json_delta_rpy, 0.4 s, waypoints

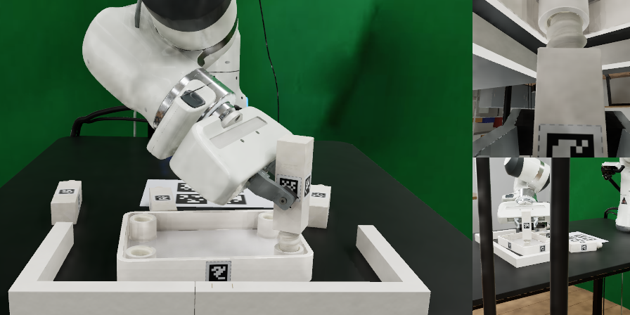R 587 33 97, 41 73 -55, -86 50 2, 31. Camera 1151 -107 276, -96 14 -24, 13 99 3

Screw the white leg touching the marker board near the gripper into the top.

{"arm": {"position": {"x": -0.5, "y": 0.3, "z": -13.9}, "rotation": {"roll": -0.4, "pitch": -0.5, "yaw": 0.2}, "grip": 0.30}}
